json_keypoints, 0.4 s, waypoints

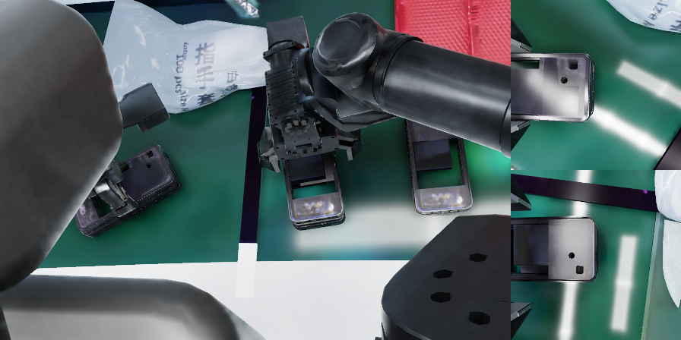R 348 -67 52, 0 0 -100, 18 -98 0, 94. L 311 220 40, 0 0 -100, -85 -52 -1, 73. Camera 4 -192 879, 36 23 -91, 8 -97 -21
{"right": {"points": [348.1, -67.7, 171.5, 338.2, -11.3, 51.7, 358.3, -123.3, 51.4]}, "left": {"points": [310.6, 219.7, 160.4, 271.3, 196.0, 40.1, 350.6, 244.3, 40.6]}}

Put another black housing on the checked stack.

{"right": {"points": [345.4, -60.8, 159.6, 334.8, -4.5, 39.7, 355.3, -116.9, 39.5]}, "left": {"points": [309.7, 220.1, 155.5, 275.7, 199.8, 35.4, 344.3, 241.4, 35.7]}}
